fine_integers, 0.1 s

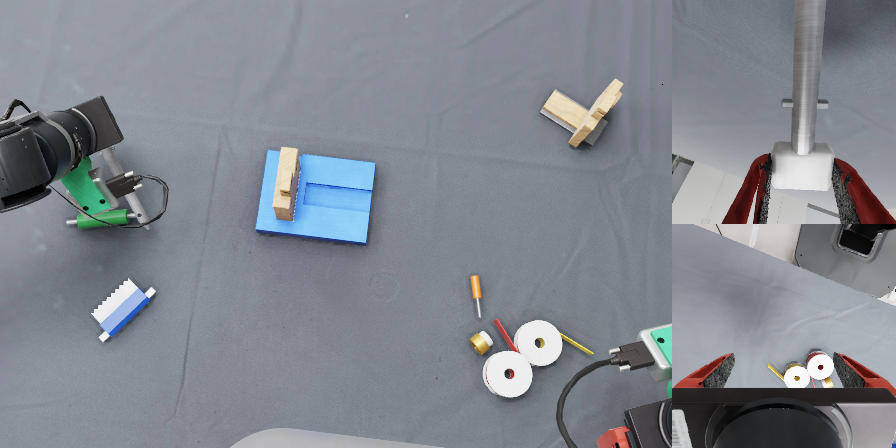R 194 -266 194, -11 1 -99, -32 95 4, 98. L 479 350 128, 49 6 -87, -42 89 -17, 32. Camera 206 41 921, 22 2 -97, 9 -100 0
19408,-26633,19378,4901,-29985,-425,9760,47857,34957,12752,-6252,25507,-768,3150

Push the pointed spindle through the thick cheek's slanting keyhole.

19406,-26639,19378,4901,-29984,-422,9760,47273,34090,12483,-7355,24560,-1733,0
